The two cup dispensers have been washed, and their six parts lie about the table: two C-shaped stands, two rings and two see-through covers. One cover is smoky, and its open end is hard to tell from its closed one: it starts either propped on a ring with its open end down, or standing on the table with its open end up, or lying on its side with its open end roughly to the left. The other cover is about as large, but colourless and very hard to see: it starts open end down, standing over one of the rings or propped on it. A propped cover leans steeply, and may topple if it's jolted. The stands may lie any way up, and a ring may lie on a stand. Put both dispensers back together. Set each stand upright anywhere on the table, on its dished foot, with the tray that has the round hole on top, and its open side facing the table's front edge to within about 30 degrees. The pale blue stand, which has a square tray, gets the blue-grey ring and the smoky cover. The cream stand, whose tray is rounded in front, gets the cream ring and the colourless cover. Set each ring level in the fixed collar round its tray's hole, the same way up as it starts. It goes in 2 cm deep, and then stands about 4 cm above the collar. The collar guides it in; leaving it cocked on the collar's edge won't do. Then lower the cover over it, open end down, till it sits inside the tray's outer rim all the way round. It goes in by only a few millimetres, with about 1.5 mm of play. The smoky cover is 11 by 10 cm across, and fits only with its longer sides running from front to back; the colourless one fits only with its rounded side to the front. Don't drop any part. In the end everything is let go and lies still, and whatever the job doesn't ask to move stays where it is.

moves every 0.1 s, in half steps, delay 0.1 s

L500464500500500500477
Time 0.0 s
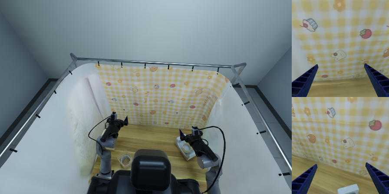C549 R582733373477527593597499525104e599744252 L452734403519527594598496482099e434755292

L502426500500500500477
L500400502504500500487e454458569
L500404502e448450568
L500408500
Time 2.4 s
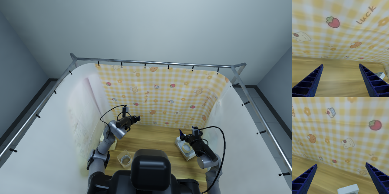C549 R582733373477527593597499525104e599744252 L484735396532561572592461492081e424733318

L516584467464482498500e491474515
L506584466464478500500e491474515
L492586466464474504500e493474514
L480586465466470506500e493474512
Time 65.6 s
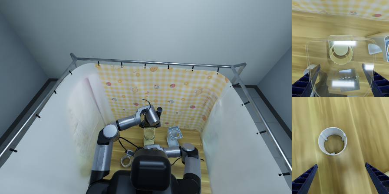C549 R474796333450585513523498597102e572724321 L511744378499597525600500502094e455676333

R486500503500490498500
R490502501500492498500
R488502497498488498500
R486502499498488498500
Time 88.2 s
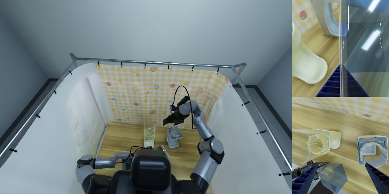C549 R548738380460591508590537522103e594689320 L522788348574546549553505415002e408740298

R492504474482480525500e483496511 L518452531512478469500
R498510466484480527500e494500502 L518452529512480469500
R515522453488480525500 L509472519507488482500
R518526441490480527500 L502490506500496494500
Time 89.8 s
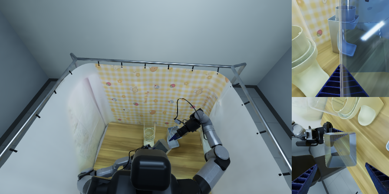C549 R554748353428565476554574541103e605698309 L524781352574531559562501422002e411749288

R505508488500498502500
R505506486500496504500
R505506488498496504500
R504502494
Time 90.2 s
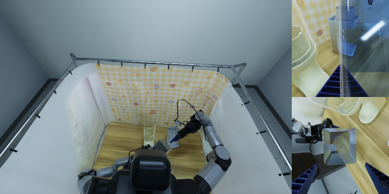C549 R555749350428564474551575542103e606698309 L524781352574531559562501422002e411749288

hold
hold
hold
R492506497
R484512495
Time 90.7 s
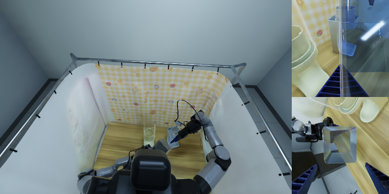C549 R554750350427564474551575542103e606698308 L524781352574531559562501422002e411749288

R482516493
R482516493
R482516493500502500500
R482516493e508494493
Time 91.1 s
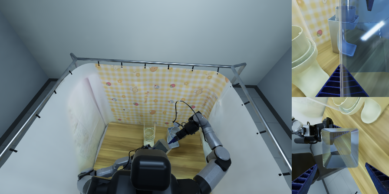C549 R550753349427563475551575541103e607699308 L524781352574531559562501422002e411749288

R483516491e506492496
R484516493
R486512493
R488512493
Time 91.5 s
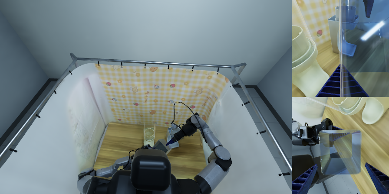C549 R546756348427564475551575542103e607699307 L524781352574531559562501422002e411749288

R488514495
R490514495
R490514495
R490512495
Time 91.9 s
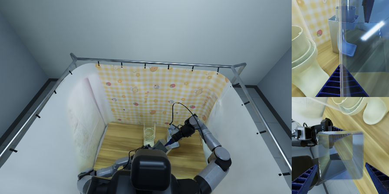C549 R544758347427563475551575542103e607700307 L524781352574531559562501422002e411749288

R481516491
R477522489
R477524489
R481520491
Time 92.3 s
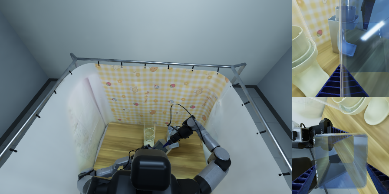C549 R540761346427564475551575542103e607701307 L524781352574531559562501422002e411749288

R486516493
R494510494
R494508494
R492510497
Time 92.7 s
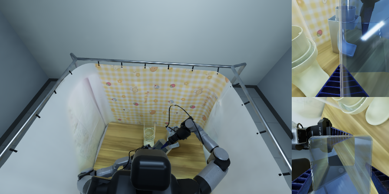C549 R538763345427563475551575542103e607703307 L524781352574531559562501422002e411749288

R492512495
R490512495
R490510495
R494506496500500498474
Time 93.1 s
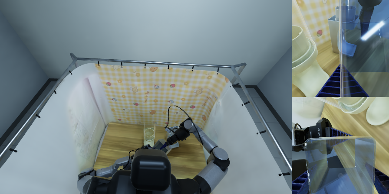C549 R536765344427563475551575542103e607703307 L524781352574531559562501422002e411749288

R500504498500500498474
R502502498500500500481
R502502498500500500481
R500502500500500500481
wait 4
L500502500500500500540
L500500500500500500540
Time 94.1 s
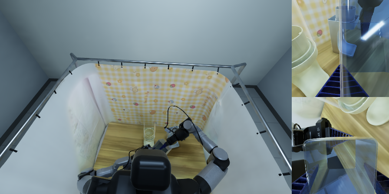C549 R536766344427564475552575541097e607704307 L524781352574531559562501422012e411748288

L500502500500500500528
L500502500500500500508
hold
hold
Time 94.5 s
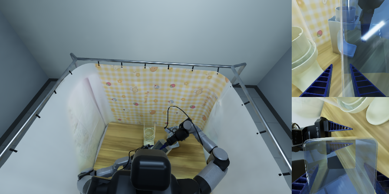C549 R536766344427564475552575541097e607704307 L524781352574531560562501422040e409748285

hold
L477492483500498500500
L454484467500496498500
L454486467
L451488479506488494500
L439488490511476487500
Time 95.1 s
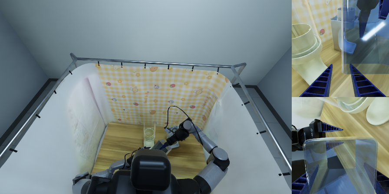C549 R536766344427564475552575541097e607704307 L514777347571525566567502426040e408749271

L444508502507470484500
L455514519509468483500
R509472509502498494490 L452518529503470490500
R515446517503498486490 L444522532498472496500
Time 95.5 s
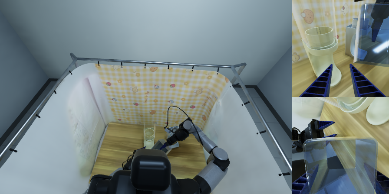C549 R536764344428565474552574542097e607702307 L505779350559516579580498440040e415753251

R518434525505498484490 L446512534500476498500
R509458513501496490490 L467510518498484496500
R511460519503500488490 L461510523494488500500
R520452523503500484490 L446508532490486505500
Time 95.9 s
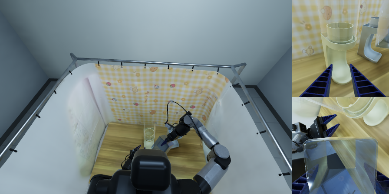C549 R539752349436573475560567544097e605694310 L494782356547518586588496453040e420753246

R520438531507500482490 L438504538491484509500
R513464521503502488490 L466498524496490504500
R513472521505504488490 L466498524494492504500
R524470528507508480490 L448502531488488507500e455488549
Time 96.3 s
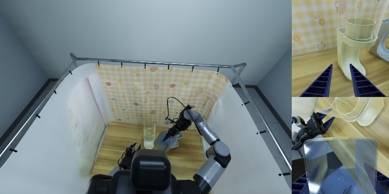C549 R542745353443579478566560545097e603688312 L486783362539525589592496461040e415752251

R526460536511508479490 L440498538491486509500e454486555
R518476523505506488490 L469496522494492504500
R518486523505508488490 L480480527498492502500
R524488530509512481490 L477464542498486502500
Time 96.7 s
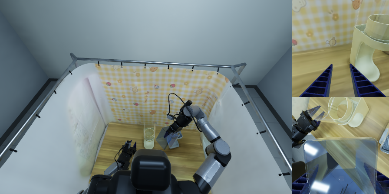C549 R547739360453587487576548543097e601683314 L476781369528531591596499471040e410751260

R524482534511512481490 L471454550498484502500
R526486532513512481490 L491444543504488500500
R530490532513512481490e498470494 L508434538510490499500
R530490532513512481490e498470494 L518432533510492497500
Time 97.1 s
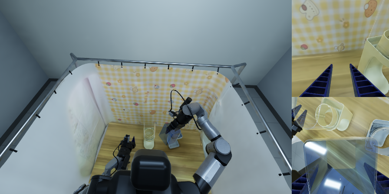C549 R553736367465593499586533540097e600678313 L474770378520529594598499480040e412753267

R519494519507508488490 L513458519506496498500
R528496526511510485490 L505484508
R547498543517518479490
R551502547521518479490
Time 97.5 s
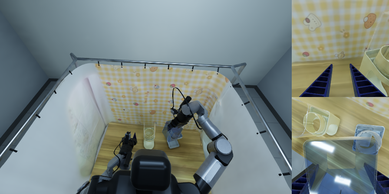C549 R559735373475596509592521535097e600675313 L475766379519527594598499481040e414754270

R545510537519514481490
R538512528513510485490
R525516518509506489490
R519522513506506494490
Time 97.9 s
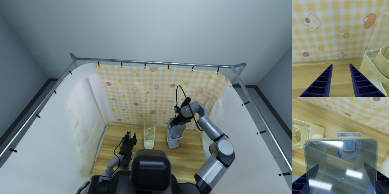C549 R566737380487597521596507529097e601674311 L475766379519527594598499481040e414754270

R512524507504504496490
R512520507504504496490
R510516505
R510514503502502496490
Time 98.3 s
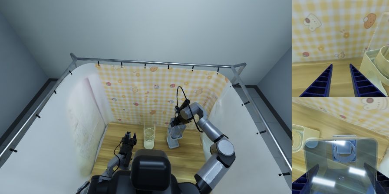C549 R568741381489597524596504527097e602675311 L475766380519527594598499481040e414754270

R512514505502504496490
R510514505502504496490
R508514503
R504508502
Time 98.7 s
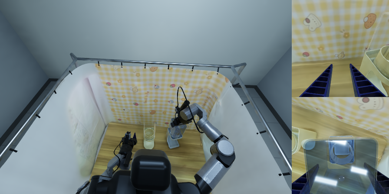C549 R570742382492596525597502525097e602676311 L475766380519527594598499481040e414754270

R502504500
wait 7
R500510500502500500490
R498518500
R500524498
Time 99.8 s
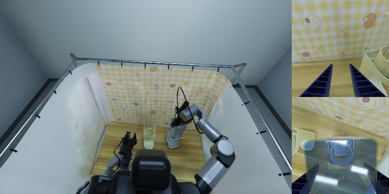C549 R569745382492596526597501525097e603676311 L475766380519527594598499481040e414754270

R498524500
R498524500
R498520500
R500516498
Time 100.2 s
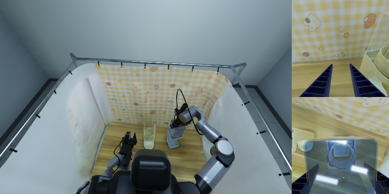C549 R569750382492596526597501525097e603678311 L475766380519527594598499481040e414754270

R500510498
R500510500
R500512502
R500510500
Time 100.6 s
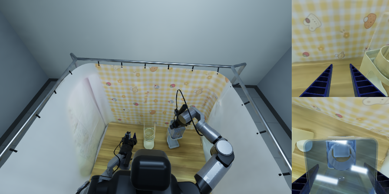C549 R569752382492596526597501525097e603679311 L475766380519527594598499481040e414754270

R500508500
R500510500
R500508498
hold
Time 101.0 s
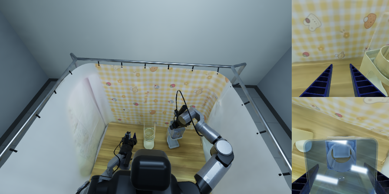C549 R569754382492596526597501525097e603680311 L475766380519527594598499481040e414754270

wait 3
R500498502
hold
R500500500
R500502500
R500504500
R500506500
R500508500
R500510500
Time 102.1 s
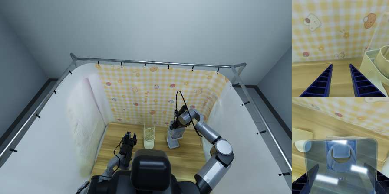C549 R569755383492596526597501525097e603680311 L475766380519527594598499481040e414754270

R500508500
R500508500
R500504500
hold
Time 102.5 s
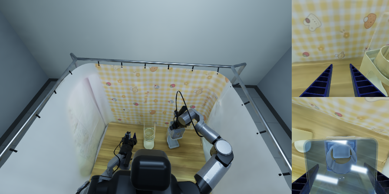C549 R570756383492596526597501525097e603681311 L475766380519527594598499481040e414754270

hold
hold
R498502500500498500514
R500502500500498500508
R500500500500500500506
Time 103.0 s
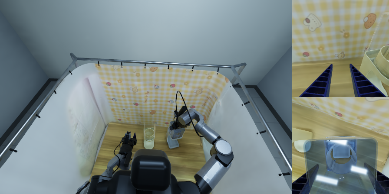C549 R569756383492596526597501525102e603681311 L475766380519527594598499481040e414754270

hold
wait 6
R502488496
R502474494
R500468494
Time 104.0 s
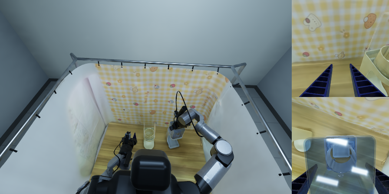C549 R570754382492596526597501525103e604680310 L475766380519527594598499481040e414754270

R500470494
R502470494
R502468494
R500470494
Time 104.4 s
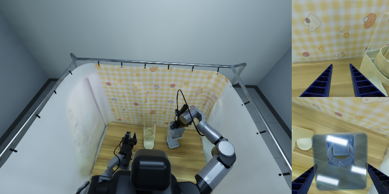C549 R571747380492596526597501525103e604677309 L475766380519527594598499481040e414754270

R499470492
R501470492
R502470494
R501452490
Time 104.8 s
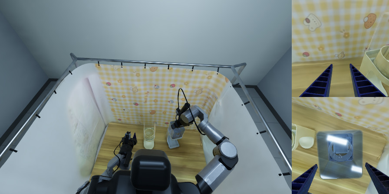C549 R571742379492596526597501525103e605674307 L475766380519527594598499481040e414754270

R503436484
R501456492
R500486498
hold
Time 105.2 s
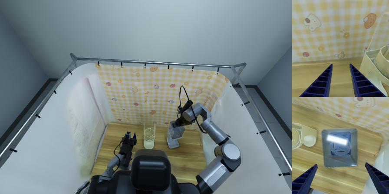C549 R572734377492596526597501525103e605672306 L475766380519527594598499481040e414754270

hold
hold
hold
hold
